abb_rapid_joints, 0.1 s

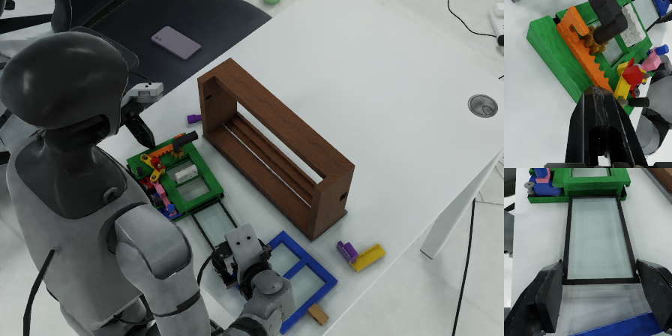R joints 6 -41 17 -1 11 -11 51, 170 -100 17, 24 83 -51, 96 -28 0, 63. L joints -45 80 -71 10 -68 16 -55, 212 166 41, 1 -78 -63, -70 -45 55, 0. Camera -168 -475 1054, 40 38 -84, 69 -72 0
T_ROB_R: MoveAbsJ [6.3,-41.1,17.3,-0.9,11.5,-10.7,51.3], vmax, fine, tool0;
T_ROB_R: g_MoveTo 63.2;
T_ROB_L: MoveAbsJ [-45.0,80.0,-70.5,10.4,-68.4,16.1,-55.3], vmax, fine, tool0;
T_ROB_L: g_MoveTo 0.0;

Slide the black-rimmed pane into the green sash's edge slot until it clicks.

T_ROB_R: MoveAbsJ [6.2,-40.8,17.7,-1.2,11.4,-10.8,51.4], vmax, fine, tool0;
T_ROB_R: g_MoveTo 22.7;
T_ROB_L: MoveAbsJ [-44.9,78.7,-70.8,11.9,-67.9,15.7,-55.6], vmax, fine, tool0;
